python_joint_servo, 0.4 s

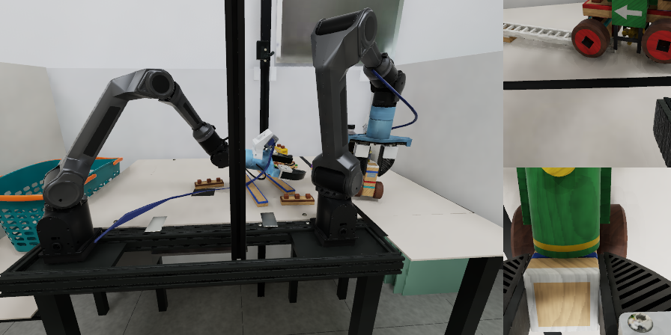R joints -54 77 -49 5 64 -38, 146 -457 91, 8 -1 -100, -29 -96 -2, 31. L joints -59 127 -69 35 -45 -13, 235 -257 81, 14 -96 -23, -99 -12 -12, 94. Camera -494 -54 318, 95 -8 -31, -9 -100 0
right.servo_j([-0.944, 1.344, -0.852, 0.080, 1.113, -0.669])
right.gripper.move(0.031)
left.servo_j([-1.035, 2.220, -1.209, 0.614, -0.780, -0.233])
left.gripper.move(0.094)

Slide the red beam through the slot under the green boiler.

right.servo_j([-0.937, 1.329, -0.856, 0.077, 1.118, -0.658])
right.gripper.move(0.000)
left.gripper.move(0.096)
